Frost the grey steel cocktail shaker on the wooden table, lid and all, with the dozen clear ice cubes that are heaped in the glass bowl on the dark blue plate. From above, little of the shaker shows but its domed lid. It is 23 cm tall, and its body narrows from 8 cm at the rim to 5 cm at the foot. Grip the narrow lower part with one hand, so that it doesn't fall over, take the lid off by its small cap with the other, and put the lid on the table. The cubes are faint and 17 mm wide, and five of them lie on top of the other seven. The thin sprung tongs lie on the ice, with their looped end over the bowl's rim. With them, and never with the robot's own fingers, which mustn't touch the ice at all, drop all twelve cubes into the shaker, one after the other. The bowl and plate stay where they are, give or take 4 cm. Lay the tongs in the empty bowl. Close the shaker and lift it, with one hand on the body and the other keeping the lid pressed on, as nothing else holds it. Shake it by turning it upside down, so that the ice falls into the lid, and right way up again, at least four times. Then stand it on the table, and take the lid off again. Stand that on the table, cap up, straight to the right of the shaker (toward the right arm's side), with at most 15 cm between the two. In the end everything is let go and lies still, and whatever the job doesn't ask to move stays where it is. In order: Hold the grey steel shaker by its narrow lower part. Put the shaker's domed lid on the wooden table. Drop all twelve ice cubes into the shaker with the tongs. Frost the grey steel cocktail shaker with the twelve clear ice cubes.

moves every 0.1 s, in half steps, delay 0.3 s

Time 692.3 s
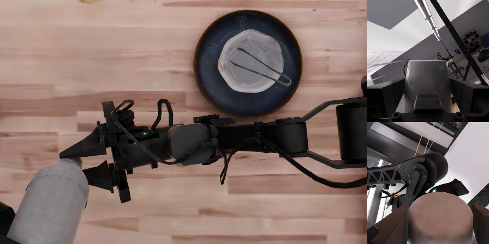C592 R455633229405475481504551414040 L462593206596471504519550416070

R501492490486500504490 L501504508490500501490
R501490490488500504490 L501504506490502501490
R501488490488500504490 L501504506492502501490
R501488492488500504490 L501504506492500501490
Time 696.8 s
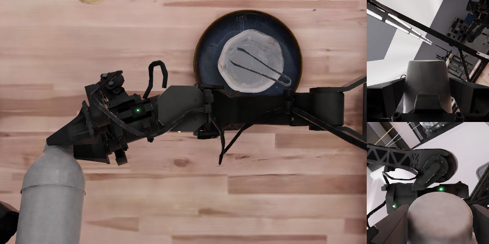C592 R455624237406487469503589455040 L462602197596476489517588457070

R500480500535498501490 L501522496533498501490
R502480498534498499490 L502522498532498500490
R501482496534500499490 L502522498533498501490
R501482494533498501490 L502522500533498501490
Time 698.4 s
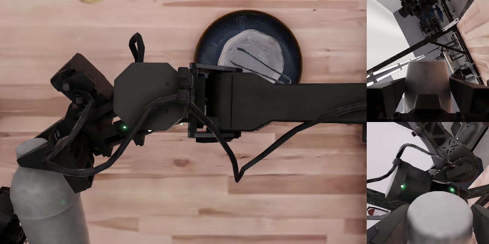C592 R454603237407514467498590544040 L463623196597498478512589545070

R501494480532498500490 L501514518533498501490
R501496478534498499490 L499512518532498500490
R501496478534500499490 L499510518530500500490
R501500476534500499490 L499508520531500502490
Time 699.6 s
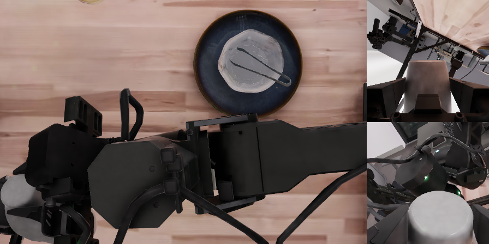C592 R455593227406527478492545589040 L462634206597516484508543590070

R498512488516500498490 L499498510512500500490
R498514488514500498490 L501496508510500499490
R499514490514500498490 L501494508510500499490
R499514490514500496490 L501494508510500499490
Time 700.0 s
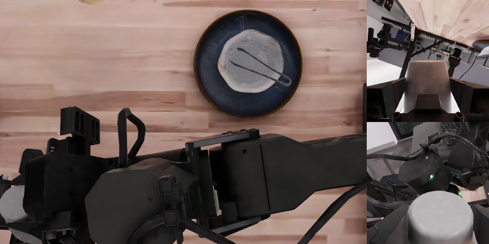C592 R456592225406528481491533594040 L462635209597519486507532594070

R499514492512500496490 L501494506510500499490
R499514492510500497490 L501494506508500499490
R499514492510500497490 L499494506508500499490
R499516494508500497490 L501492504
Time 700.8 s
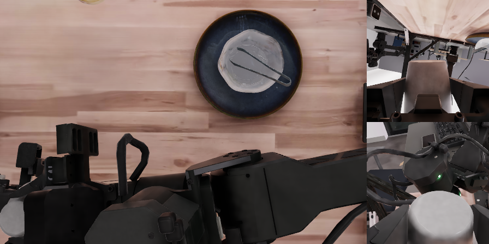C592 R456591222406529485491520598040 L462636212597522489507518598070

R497516492510500497490 L501492506508500499490
R497516492510500497490 L501492506508500499490
R499516494510500497490 L501492506508500499490
R497516496508500497490 L500490502
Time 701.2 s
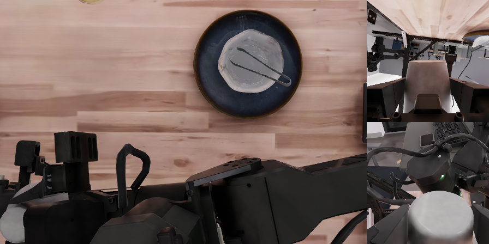C592 R456591220406530486490514599040 L462637213597523491507513599070

R498516498 L502490498
R498516500 L502490498
R496520501 L502492498
R496516501 L502492498
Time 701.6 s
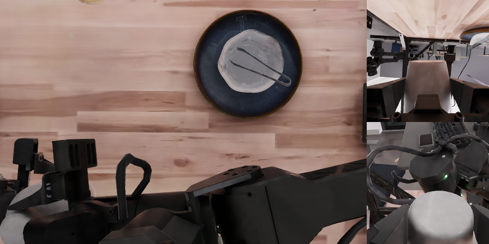C592 R456590219405530488490508599040 L462637215597525492506507600070

R498514498 L502492498
R498512500 L502494500
R498512500 L502496498
R498510500 L500496498
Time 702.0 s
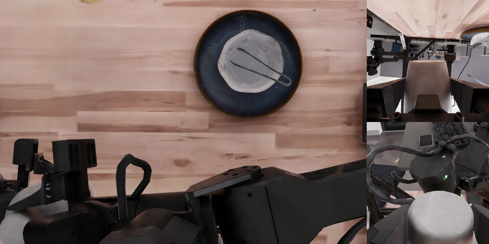C592 R456590219405530488490508599040 L462637215597524492507507600070

R500506500
R500506498
R500506500
R500504500
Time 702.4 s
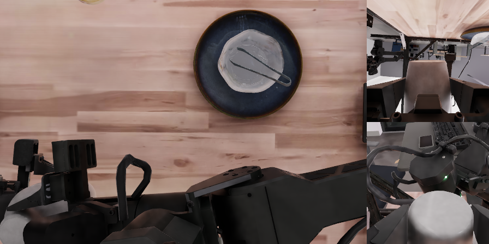C592 R456590219405529488490508599040 L462636214597524492507507600070

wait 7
R497506510486500498490 L503498490486500498490
R497506519473500496490 L503496479471500498490
R497510525465500497490 L503494475465502497490
R497512523467500497490 L503494475467502497490
R499514520467498495490 L501494476467502497490
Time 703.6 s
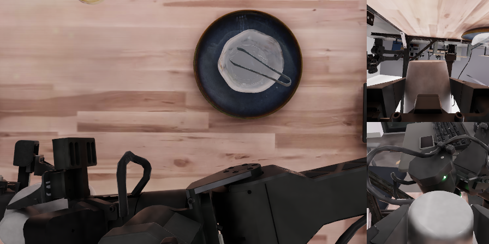C592 R456590220405529486490513599040 L462636213597523491507513599070

R497512521467498495490 L501490476465500497490
R497516519467498497490 L501490476467500497490
R499516518467500497490 L503488477467500497490
R498516516465500497490 L503486477467502497490
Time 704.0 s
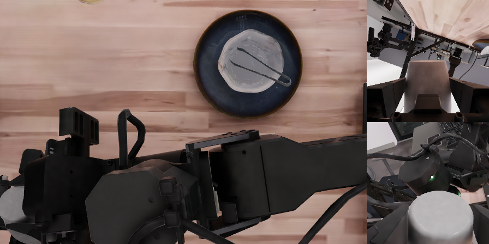C592 R455591225406528481491534594040 L462635209597519485508533594070

R498516516465498497490 L501484480465502497490
R498520516467498497490 L499484480465502497490
R500520512467498497490 L502484484467500497490
R499520510467498497490 L502482484467500497490
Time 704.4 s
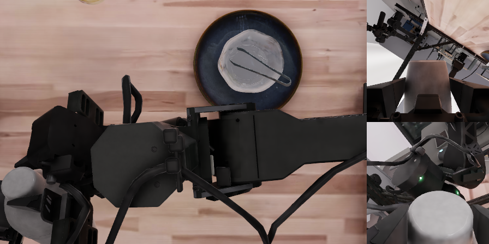C592 R455594230406525476493555583040 L463632204597513481509554584070

R499520510467498497490 L502482484467500499490
R499522508465498497490 L500482486467502499490
R499522506465498497490 L500482486467502497490
R499524506467498497490 L500482488467502497490
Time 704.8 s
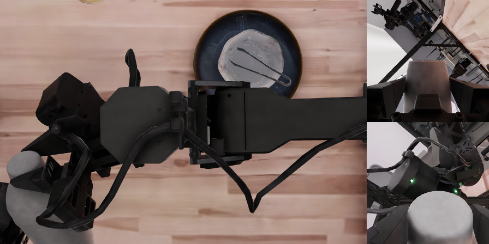C592 R455598234407520470495575566040 L463628199598505478511574566070

R499524506467498499490 L501480490467500499490
R501524504465498499490 L499478492467500499490
R500524502465498499490 L499478492467500499490
R500522502467498499490 L499478496467502499490
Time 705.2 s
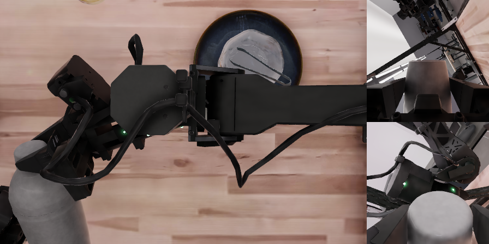C592 R455602237407515467497587549040 L463623196597498477513586549070

R500522500467498499490 L499480496467500499490
R499522496465498499490 L500480498467500499490
R501522496465498499490 L500478500467500499490
R501522496467498499490 L500478502467502499490
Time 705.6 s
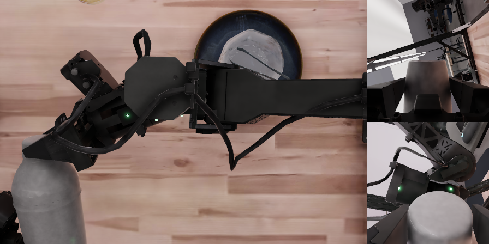C592 R455607239407508465498596527040 L463618194597492478514595528070

R501522494467498499490 L500480502468500500490
R501520492465498499490 L501480504470500500490
R501520490466498501490 L501480506469500498490
R502518488466498501490 L499480508467500499490
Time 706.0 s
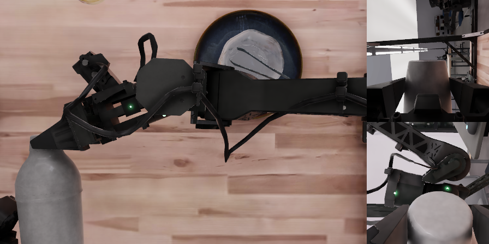C592 R455613240407501464501600501040 L463612194597484480516599501070

R502520488468498500490 L499482508468500500490
R500518488468498500490 L499482508470502500490
R500514486466498501490 L499482510469502498490
R502516484466498501490 L498482512467500499490
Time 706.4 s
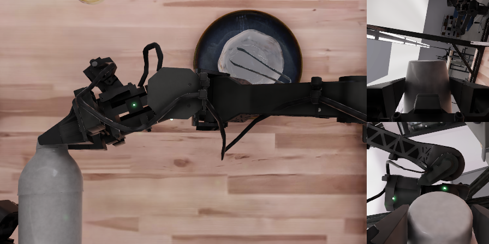C592 R455618239406494466502597477040 L463607195597479484517596478070

R502514484466498501490 L500482514468500500490
R502512484466498501490 L500484514470500500490
R501510482466498501490 L500486514470502500490
R503510479466498501490 L498488516468502500490
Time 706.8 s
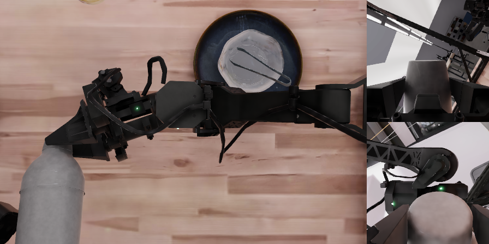C592 R455624237406487468503589455040 L462601197596475489518588456070

R503510479466500501490 L499486518468502500490
R503508477466500503490 L501488518470500500490
R501504480468500502490 L500490516472502500490
R500498488480498503490 L499498510482500501490
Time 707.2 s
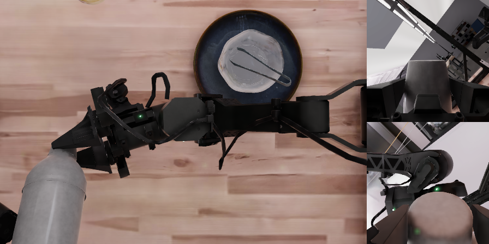C592 R455628234406482473504576435040 L462597200596472495518575436070

R502496486482498503490 L499500510484500500490
R502496486478500503490 L500498512482502501490
R501496482478498503490 L500498514482502501490
R502494484480498503490 L500500512482500503490
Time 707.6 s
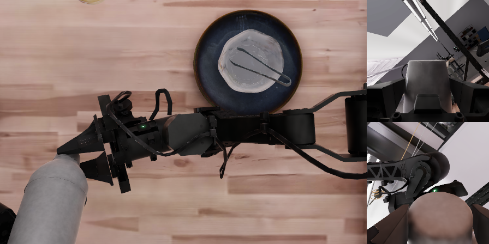C592 R455631231405478477504563423040 L462594203596471501519562424070

R500492486480500503490 L499502510484500502490
R502492486482500503490 L501502510484502500490
R502490488484498504490 L501502508488502500490
R500490488486498504490 L501504508490502501490
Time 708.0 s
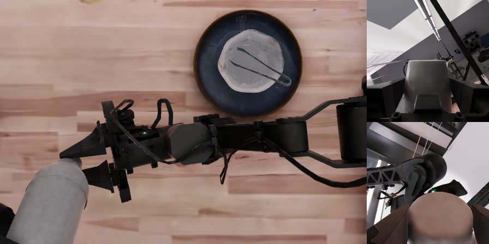C592 R455633229405476480504553415040 L462592206596471504519551416070

R501490490486500504490 L501504508490500501490
R500488488486500504490 L501506506490500501490
R501486490488500504490 L501504506492500501490
R501486492488500504490 L501504506492502503490
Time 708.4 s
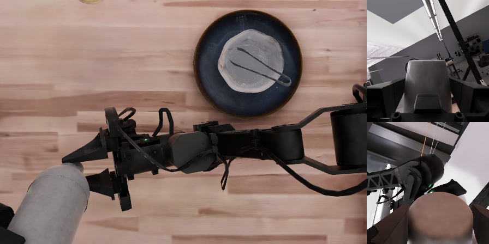C592 R456634227405475483504544410040 L462591208595471507519541411070

R501486492488500504490 L501506506492502503490
R501486494493498505490 L500506502
R501486494493498505490 L500506502496500501490
R501486492490500503490 L501506504494500501490
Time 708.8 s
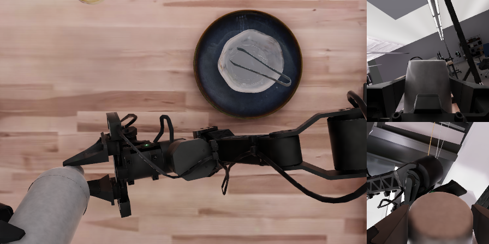C592 R456635225404474486504536407040 L462591210596472509519534408070

R501484492488500504490 L501506506492500501490
R501484490488500504490 L501506506492502501490
R499486494489500506490 L501508504494502501490
R501484492489500506490 L501508504494502503490
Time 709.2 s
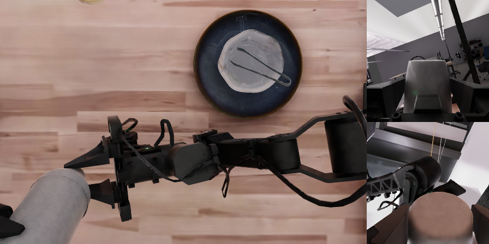C592 R456636224404473487504530405040 L462590211595472511519528406070

R501488492490500503490 L501506504494500503490
R501482496494500503490 L502508502
R500482498 L502508498
R500482500 L502508498
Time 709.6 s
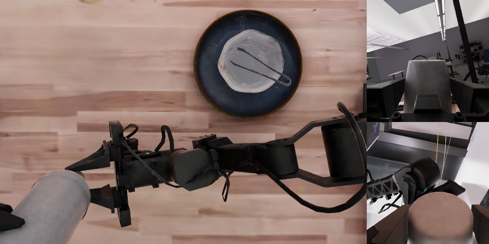C592 R456636222404472489504524403040 L462590213595473512518523404070

R502482498 L501508496
R500482500 L502508498
R500488500 L500508498
R500492498 L500506498
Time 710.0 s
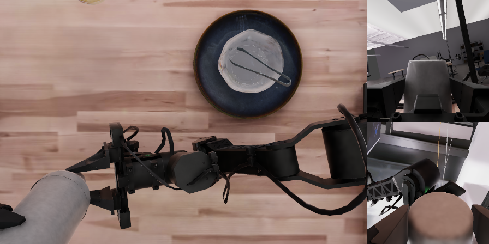C592 R456636222404473490504522403040 L462590213595473513519521404070

R500494500
R500494500
R500496500
R500496500
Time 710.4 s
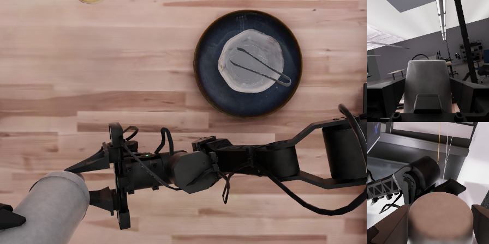C592 R456636222404472490504522403040 L462590213596473512518521404070

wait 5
R500496512514500502490 L501502490514500500490
R499494522529500502490 L501504480528500500490
R500490526536500501490 L500508474536498501490
R499490524538500501490 L500510474536498501490
R499488522538500501490 L502512473536498501490
R501488522536500501490 L503514475536500501490
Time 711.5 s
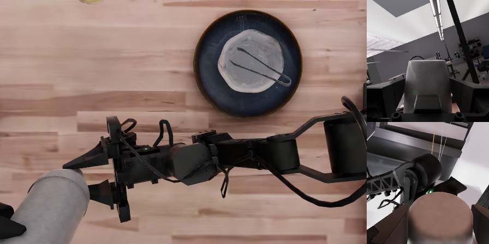C592 R455635224405473486504534406040 L462591210596472508518534408070

R501486520536500501490 L501516478536500501490
R501486518536500501490 L501516478536498501490
R501484518536500501490 L503518479536498501490
R502484516536500501490 L505520479536498501490
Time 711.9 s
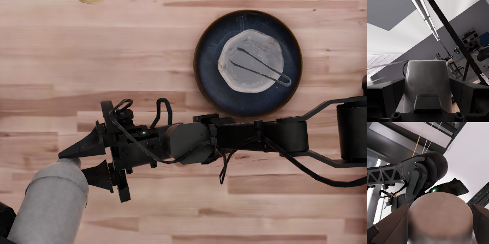C592 R455632230405477479504556417040 L462594205596471502518556419070

R504484514536498501490 L508522483535498501490
R506486513536500501490 L508524485535498503490
R505492505522500501490 L505514491522498501490
R505492505522500501490 L505514493520500501490
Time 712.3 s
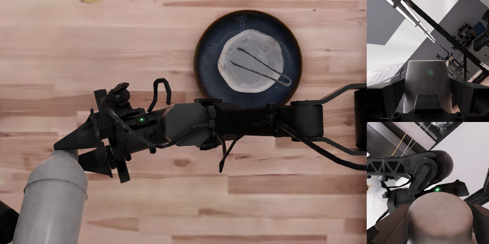C592 R455629234405482473504575434040 L463598200596472495518575436070

R507490505526498500490 L509518493526498500490
R507492505522498501490 L507516493522498501490
R508492501522498501490 L507516495520498501490
R509490505526500500490 L509520495525500503490
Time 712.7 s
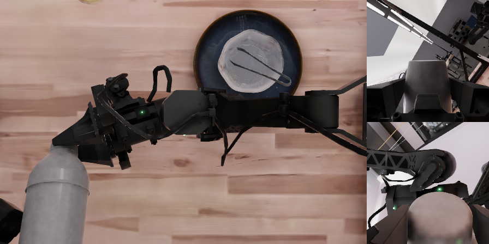C592 R456626236406485471503584446040 L463601198596474491518584448070

R508492503524498501490 L510518497522500501490
R508492501522498501490 L510518499522498501490
R510494501524498501490 L510520499524498501490
R510492499524498501490 L510518497522500501490
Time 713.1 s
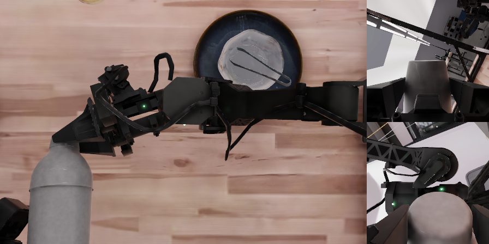C592 R457623239406490468502594465040 L465606196597478486516593467070

R512494498524498501490 L512518498522498501490
R512494498524498501490 L512520500523498503490
R512494498522498501490 L512520500522498501490
R512496496524498499490 L512520502522500501490
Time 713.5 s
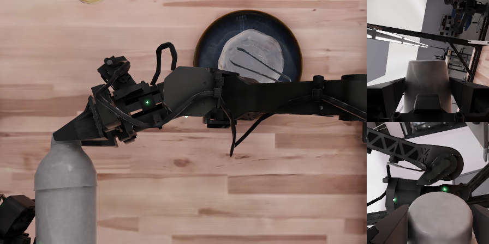C592 R459620240406494466500598480040 L467611195597482483515597482070

R514496496524498499490 L512520502524500501490
R513496494524498501490 L513520504523498503490
R513498494522498501490 L513520504523498503490
R513498494524498501490 L515520504522498501490
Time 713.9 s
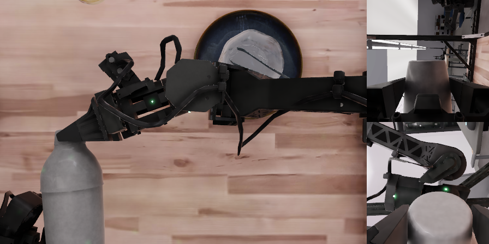C592 R461618241406498465499600497040 L470615195597486481514599498070

R515498494524498499490 L515520506522498501490
R515498492524498501490 L515520506522498501490
R515500492524498501490 L515520508522498501490
R515502492524498499490 L515520508522498501490
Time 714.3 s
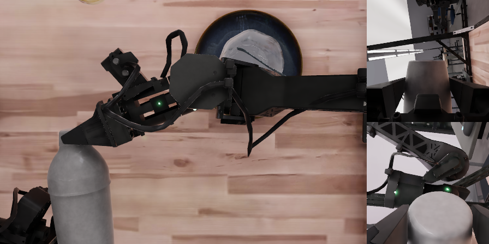C592 R463615241407502464497599514040 L472621196597491479512598515070

R515502492524498499490 L516518510522498501490
R515502490522496501490 L516518510522498501490
R517502490522496501490 L516518510522498501490
R511504490514498498490 L509508507514498500490
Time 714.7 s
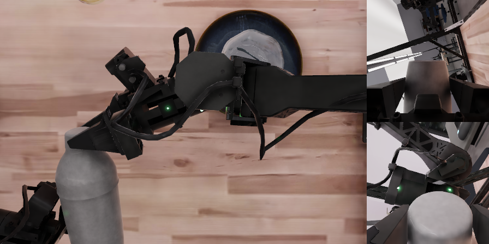C592 R466613241407507465495595530040 L475626197598497479510594532070

R511506490514498498490 L509508507512498500490
R512506488518498499490 L514512510516498500490
R517504490522498499490 L516518514522498501490
R511506490516498498490 L511508509514498500490
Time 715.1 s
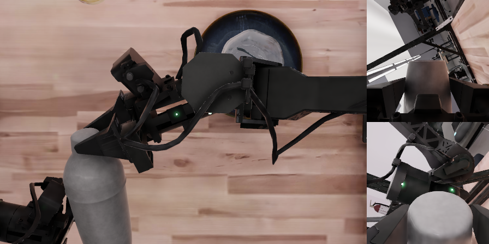C592 R468611240407510465493590543040 L477630199598501479508589544070

R511508490516498498490 L511508509512498500490
R512508488518496499490 L514512510516498500490
R516508486522496499490 L516516514522498501490
R512510488516498498490 L511508509514498500490
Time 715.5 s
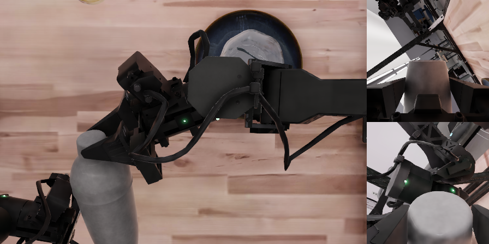C592 R471610239407513466492584554040 L479634200598505480507583555070

R511510490516498498490 L511506509514500500490
R512514488518498499490 L512512512518498501490
R516508486522498501490 L514514516520498501490
R510512488514498498490 L511506509514498498490
